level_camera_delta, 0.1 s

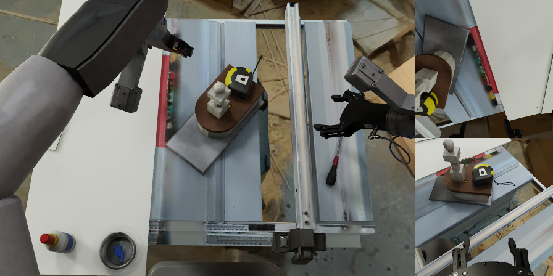R 248 754 313, -55 75 37, 56 0 83, 69. L -83 725 446, 10 95 30, -95 0 32, 69. Camera 909, 0 95 33, 100 0 0

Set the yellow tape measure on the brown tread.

done
